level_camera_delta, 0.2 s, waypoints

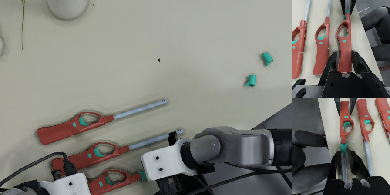R 8 813 38, -66 71 -23, -30 3 95, 14. L -110 813 7, 61 77 20, 31 1 -95, 29. Camera 827, 0 97 22, 100 0 0

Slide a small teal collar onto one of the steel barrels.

R500500500500500500497 L500500500500500500490
